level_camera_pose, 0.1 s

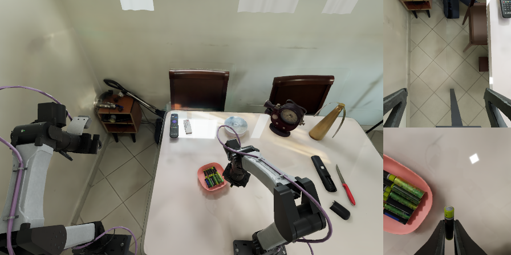R 190 803 354, 2 100 3, 85 0 -53, 10. L -389 580 402, 1 88 48, 100 2 -5, 90. Camera 885, 0 76 64, 100 0 0
R548701339502600503585500447010 L403645351501588548600502495090

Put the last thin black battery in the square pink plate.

R539699344502600509595501469004
